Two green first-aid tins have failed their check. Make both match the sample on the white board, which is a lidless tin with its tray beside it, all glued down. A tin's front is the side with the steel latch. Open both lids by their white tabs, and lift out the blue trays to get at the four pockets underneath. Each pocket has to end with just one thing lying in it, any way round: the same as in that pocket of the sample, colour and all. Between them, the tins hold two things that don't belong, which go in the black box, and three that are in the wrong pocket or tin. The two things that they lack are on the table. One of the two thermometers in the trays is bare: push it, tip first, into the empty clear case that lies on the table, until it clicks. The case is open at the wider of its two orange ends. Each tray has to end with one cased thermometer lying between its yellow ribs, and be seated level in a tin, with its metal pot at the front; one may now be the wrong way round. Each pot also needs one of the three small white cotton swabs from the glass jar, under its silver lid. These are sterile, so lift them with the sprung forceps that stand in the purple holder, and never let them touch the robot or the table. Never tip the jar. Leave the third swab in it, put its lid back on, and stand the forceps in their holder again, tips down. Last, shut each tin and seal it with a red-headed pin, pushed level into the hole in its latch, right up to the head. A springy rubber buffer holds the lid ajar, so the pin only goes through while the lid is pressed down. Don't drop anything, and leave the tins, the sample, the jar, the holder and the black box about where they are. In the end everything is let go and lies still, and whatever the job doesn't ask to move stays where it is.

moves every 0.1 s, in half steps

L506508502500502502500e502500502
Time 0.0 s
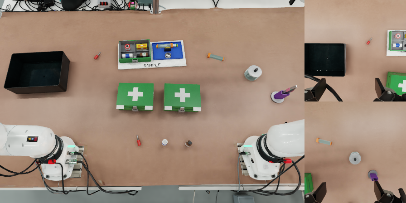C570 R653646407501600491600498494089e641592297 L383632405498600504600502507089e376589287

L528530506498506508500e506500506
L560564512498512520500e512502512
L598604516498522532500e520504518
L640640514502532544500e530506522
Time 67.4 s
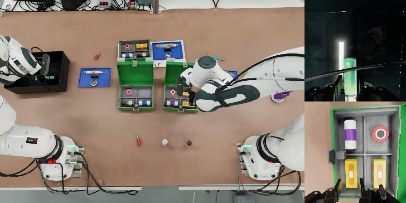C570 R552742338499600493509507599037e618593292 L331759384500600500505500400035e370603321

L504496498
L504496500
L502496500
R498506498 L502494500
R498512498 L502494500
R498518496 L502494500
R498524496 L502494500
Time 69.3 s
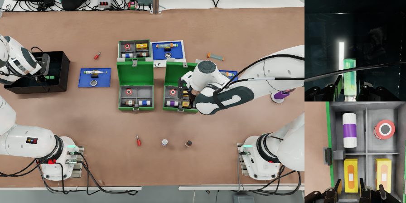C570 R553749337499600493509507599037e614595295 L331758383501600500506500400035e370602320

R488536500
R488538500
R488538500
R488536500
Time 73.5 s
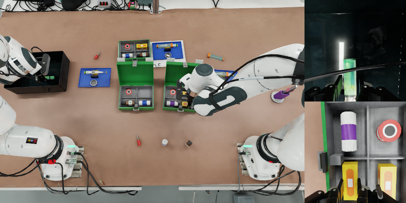C570 R551755337499600493509507599028e610598299 L331758383500600500505500400035e370602320

R500470504 L500464500
R500454504 L500434500
R504438504 L506410498
R510414504 L510394496
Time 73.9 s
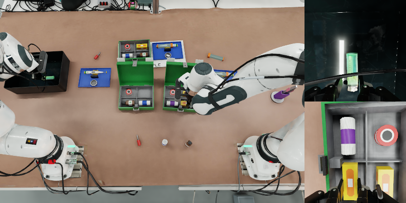C570 R550753338499600493509507599028e611597298 L330751384498600500505500400035e370599314

R514394502 L514386494
R480386512 L514386492
R448388520502496498490 L514388492
R402414528504496498490 L514398494
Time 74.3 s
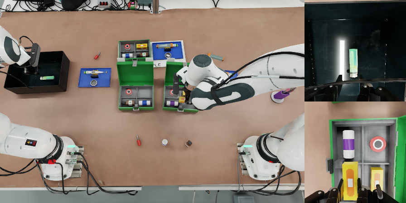C570 R544740341498600494507507600028e615595294 L330734384499600500506500400035e368593300

R368444536504494496490 L512408496
R348470540504494496490 L512426498
R334490544504494494490 L510438498
R330502550504496494490 L508460500
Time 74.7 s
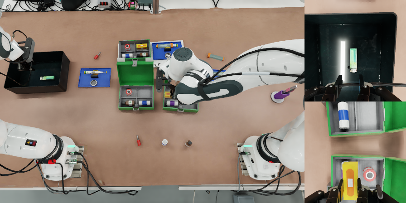C570 R522734346497600497504503600028e607599298 L331724383500600501506501400035e366590290

R326504554504496492490 L506476502
R328500556504496492490 L504488504
R328494558504494494490 L502494504
R362506550504496494490 L502494506
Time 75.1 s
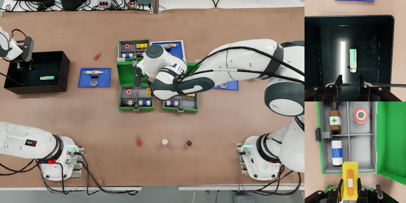C570 R500736351498600498501502600028e594610306 L331722383500600501506501400035e366590288

R394520542504498494490 L500494506
R442526528504500494490 L500494506
R474522520504500494490 L500494506
R494508514504500494490 L500494506
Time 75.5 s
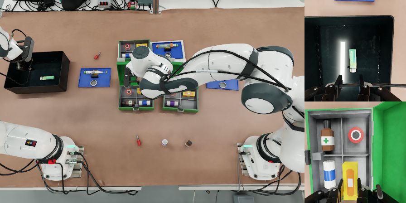C570 R486743355498600498499502600028e584622310 L331722383500600501506501400035e366590288

R500492510504500494490 L500494506
R502482508504500496490 L498494506
R502476508504500496490 L498496506
R504476508504500496490 L498498504
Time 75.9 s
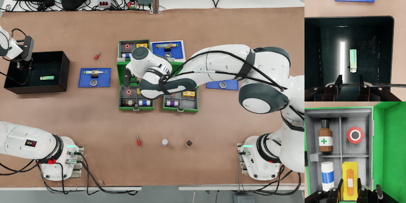C570 R486745355499600498499502600028e583623311 L332722383500600500506500400035e366590288

R504478508504500496490 L498498504
R504478508504500496490
R504478508504500496490
R504478508504500496490
R504478506504500496490
R506480506
R506482502
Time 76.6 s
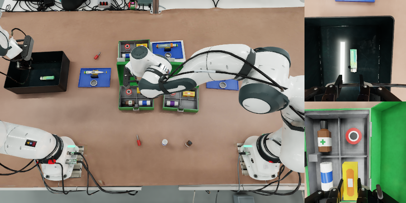C570 R486743356499600499499501600028e583623311 L331721383500600500506500400035e366590288

R506486500
R508488498
R508488498
R508488498
R508488498
R508488498
R506488498
R506488500
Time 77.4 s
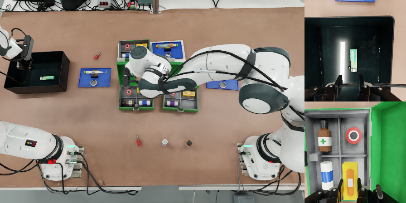C570 R486743356500600499499501600028e583623311 L331721383500600500506500400035e366590288

R506490500
R506492502
R506492502
R506494502
R506494502
R506494502
R506494502
R506494502
R506496502
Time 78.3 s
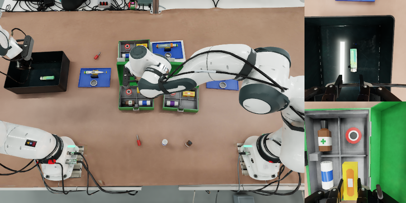C570 R486742356500600499499501600028e583623311 L331721383500600500506500400035e366590289

R504498500
R504502500
R504504500
R504508500
R502510500
R502516500
R502522500
R502526500
R500532502
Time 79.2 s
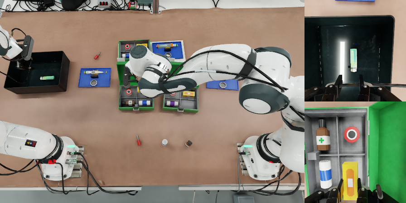C570 R487742357500600500500500600028e583623311 L331721384500600500506500400035e366590289

R500534502
R498536502
R494538502
R492538502
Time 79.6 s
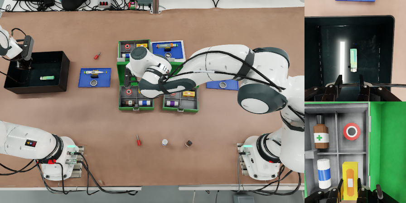C570 R488745357502600499499501600028e583624311 L331721384500600500506500400035e366590289

R490538502
R488536504
R486530504
R486524504
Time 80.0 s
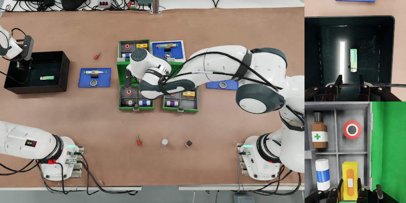C570 R488748357502600499499501600028e582625312 L331721384500600500506500400035e366590289

R486520504
R486518504
R486516504
R488516504
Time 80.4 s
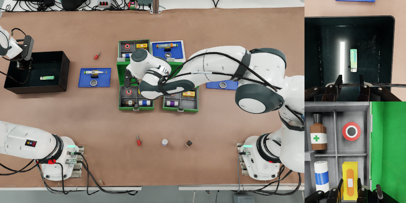C570 R487749357501600499499501600028e582626312 L331721384500600500506500400035e366590289

R492512502
R494508502
R494504502
R494504502
R494504502
R494510502
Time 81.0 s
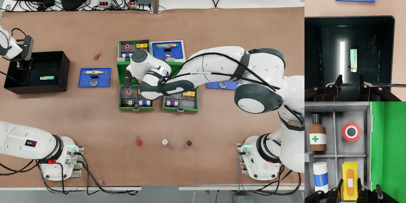C570 R487750357501600500499500600028e581626312 L331721384500600500506500400035e366590289

R496516502
R496520502
R496522502
R496518502
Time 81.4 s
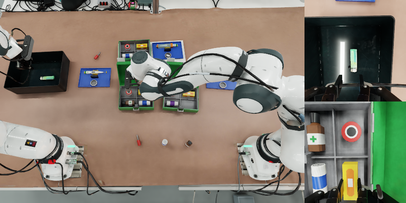C570 R487752357501600500499500600028e581627312 L331721384500600500506500400035e366590289

R496516502
R496516504
R496514504
R496514504
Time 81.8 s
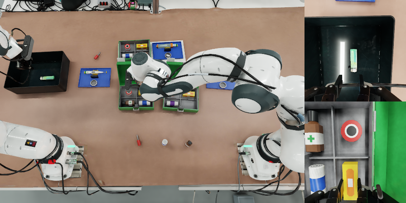C570 R487754357500600500499500600028e580628313 L331721384500600500506500400035e366590289

R496514504
R496518504
R496518504
R496518504
R496518504
R496518504
R498518502
R498518502
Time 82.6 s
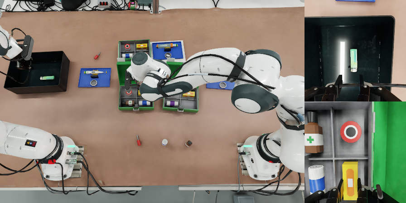C570 R487754357500600500499500600028e580628313 L331721384500600500506500400035e366590289

R498518502
R498518502
R500510502500500500514
R500502500500500500507
R500502500500500500507
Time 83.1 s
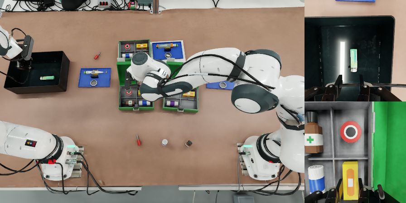C570 R487754357500600500499500600034e580628313 L331721384500600500506500400035e366590289

hold
hold
hold
R498496500
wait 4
R502482498
R502464496
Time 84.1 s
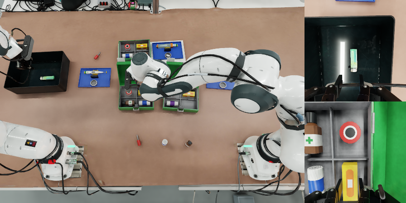C570 R486754357500600500499500600034e580628313 L331721384500600500506500400035e366590289

R502448494
R506434492
R512416486
R514404482
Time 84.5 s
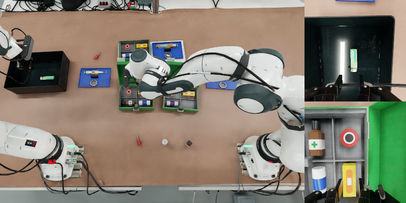C570 R484747358499600501499499600034e581626312 L331721384500600500506500400035e366590289

R484408462492500498500
R452416442488500498500
R410440418482502500500
R378464404478502502500
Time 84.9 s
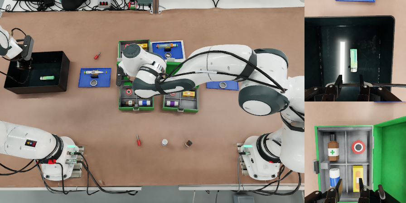C570 R479736353499600500499500600034e582623310 L331721384500600500506500400035e366590289

R382506416478502504500
R398542434480500504500
R436558462484502502500
R466554480486502500500
